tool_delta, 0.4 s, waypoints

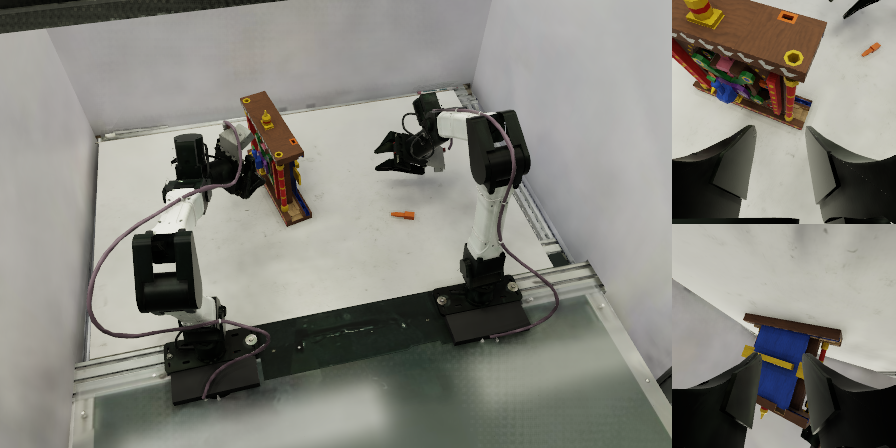R 117 1039 1041, -51 82 26, 2 31 -95, 41. L -193 941 896, 63 34 70, 75 0 -67, 50. Camera 1148, 0 78 62, 100 0 0

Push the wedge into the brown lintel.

R575612476473540526501 L500500500500500500501
